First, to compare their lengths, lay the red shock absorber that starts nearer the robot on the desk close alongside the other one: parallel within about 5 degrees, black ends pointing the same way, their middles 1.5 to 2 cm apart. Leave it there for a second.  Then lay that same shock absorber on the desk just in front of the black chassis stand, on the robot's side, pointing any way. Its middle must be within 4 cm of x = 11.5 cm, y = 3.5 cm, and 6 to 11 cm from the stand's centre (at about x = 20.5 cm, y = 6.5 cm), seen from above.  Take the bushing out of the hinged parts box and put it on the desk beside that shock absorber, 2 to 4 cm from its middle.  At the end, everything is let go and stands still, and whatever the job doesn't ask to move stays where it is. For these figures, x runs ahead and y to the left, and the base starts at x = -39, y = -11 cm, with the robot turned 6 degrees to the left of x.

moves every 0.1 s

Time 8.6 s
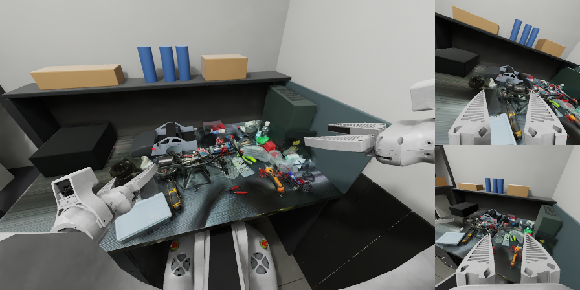C536 R566554336452544576583493556087e621565214 L440590337495534594594470516119e423549174 E500536

R469522518498483493494
R470523518498483492494
R471522517498484491495
R471523516498484490500
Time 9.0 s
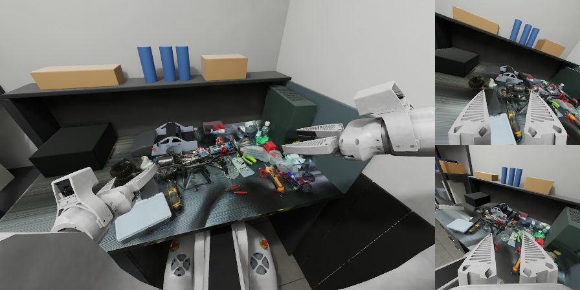C536 R555564343442553562567486573078e629556224 L440590337495534594594470516119e423549174 E500536

R472523516499484489500
R473523514499484488500
R474524513499483488500
R476524512501483488500
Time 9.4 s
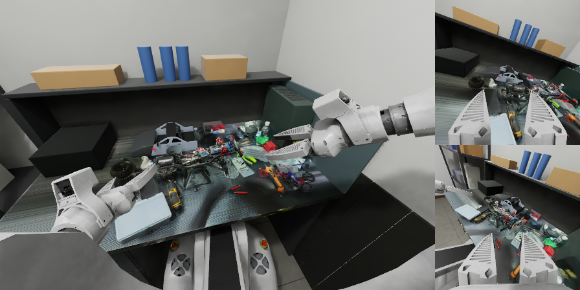C536 R546573348439562550549480585078e635546238 L440590337495534594594470516119e423549174 E500536

R477523511502483487500
R477525509501482487500
R479526508502482487500
R481526507503481488500
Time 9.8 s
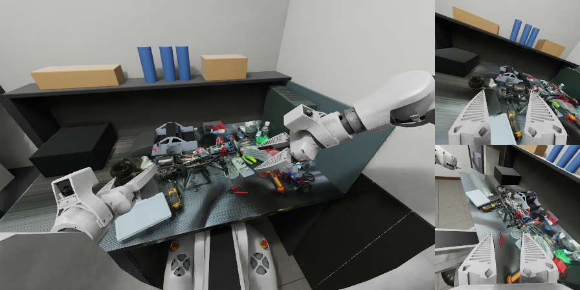C536 R537588349441573533522475594078e636537253 L440590337495534594594470516119e423549174 E500536

R483512516508480487500e498505548
R482510520511476485500e491523554
R480513520512472483500e483538558
R476516520514468482500e477542560
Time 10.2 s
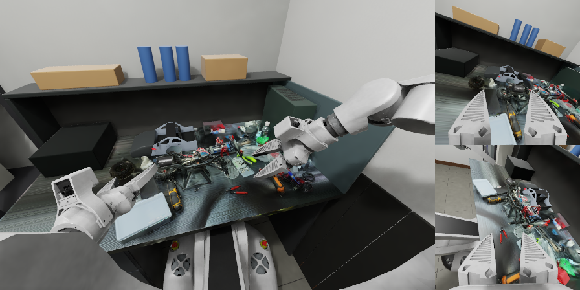C536 R536596350444578528507471596078e635542261 L440590337495534594594470516119e423549174 E500536

R470516519515465481500e474539560
R470516517515465482500e474529555
R475514515514468484500e477518546
R482509512512474488500
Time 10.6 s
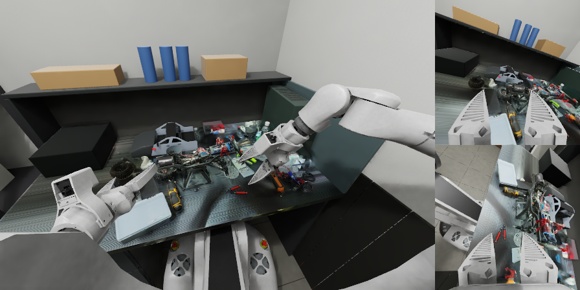C536 R528607354454587518459461582078e626554278 L440590337495534594594470516119e423549174 E500536

R488512508509478490500
R491517503507479490500
R492518502507479490500e490497520
R494517501506479489500e491493521
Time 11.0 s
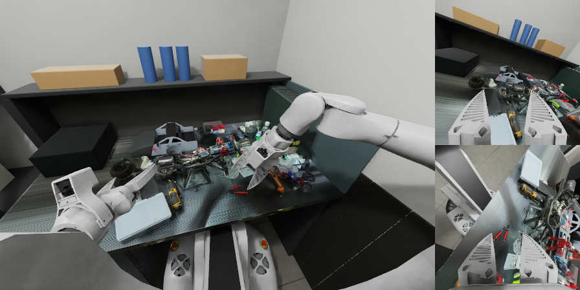C536 R526616353463592513431463562078e620556286 L440590337495534594594470516119e423549174 E500536

R498510508508480488500
R498511505507479487500
R498514501506479487500
R499510504506480486500
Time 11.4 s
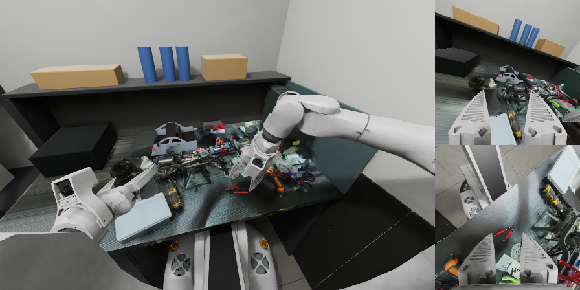C536 R526624353477597512411474537078e615553295 L440590337495534594594470516119e423549174 E500536

R501507506506480485500e490469531
R502501510507481486500
R501498512507483486500
R501501506504486488500e485470526
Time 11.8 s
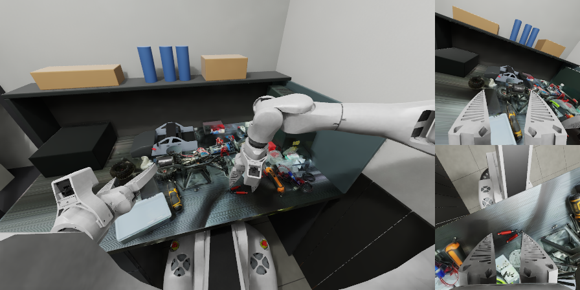C536 R528629353495599514401493512078e610543305 L440590337495534594594470516119e423549174 E500536

R499496509504489491500
R498496507504492494500
R500501502502495496500e494484510
R500501501501497498500e497487506
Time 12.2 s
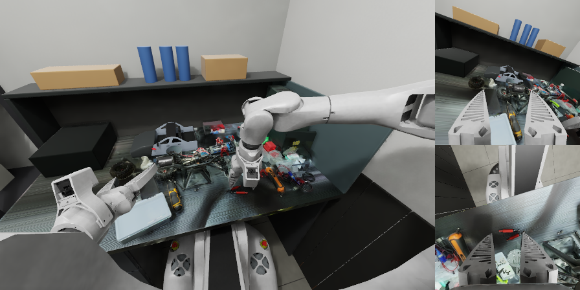C536 R528629354501599517400501503078e606536310 L440590337495534594594470516119e423549174 E500536

R497496504
hold
hold
hold
R499508498500498500500
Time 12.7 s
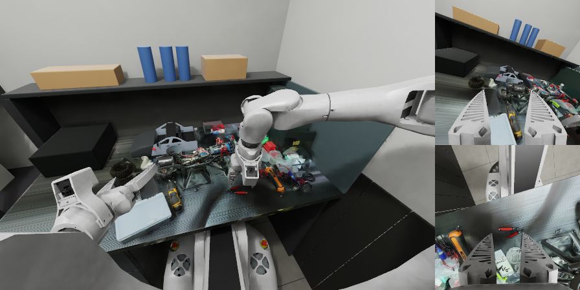C536 R528628355501598518400501502078e606535311 L440590337495534594594470516119e423549174 E500536

R499514497500497500500
R499523495499495500500
R499528493499494500500e497496503
R499521494499496499500e497489505
